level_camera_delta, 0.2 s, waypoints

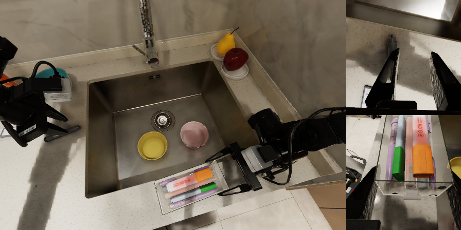R 105 401 58, -89 35 -29, -31 0 95, 70. L -269 339 166, 23 96 13, 42 2 -91, 33. Camera 429, 0 87 50, 100 0 0

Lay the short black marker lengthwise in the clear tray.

R500500500500500500493 L461507516498498500501
